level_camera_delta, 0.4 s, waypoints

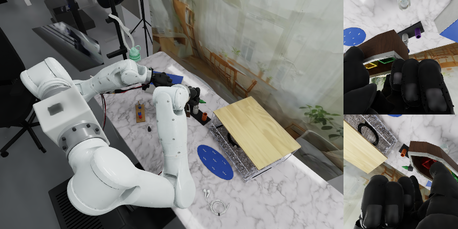R 64 656 557, -23 94 26, -76 -1 -65, 36, tips -3 -121 194, 16 -156 193, 11 -119 114, 15 -111 103, 21 -115 96. L -11 715 659, 26 90 -35, 79 1 62, 57, tips -46 117 206, -36 184 204, -11 118 119, -7 114 105, 2 117 92. Camera 964, 0 80 60, 100 0 0

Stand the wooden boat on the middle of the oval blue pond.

R492501519502504501504t501499500r500500500 L500500500500500500457t500500500i500500500l500500500
